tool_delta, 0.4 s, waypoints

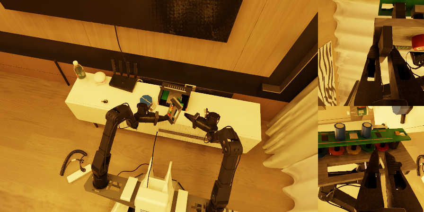R 176 1126 594, -74 23 64, 15 97 -17, 5. L 60 1187 599, 99 16 5, 16 -99 3, 8. Camera 1320, 1 86 51, 100 -1 0

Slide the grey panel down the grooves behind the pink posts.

R493516507489519474498 L519498488516520523492
